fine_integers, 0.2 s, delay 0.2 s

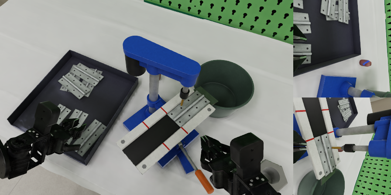R 466 -135 209, 59 64 -50, 74 -68 0, 0. L 392 234 90, 78 -10 -62, -14 -99 -2, 24. Camera 216 -96 772, 46 23 -86, 45 -89 0
46634,-13485,20892,-22158,-9719,-12793,0,39176,23353,8997,27827,-2057,13461,2391

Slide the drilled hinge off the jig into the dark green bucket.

46643,-13443,20895,-22157,-9742,-12778,0,37080,23101,7786,28053,-2187,12547,2319
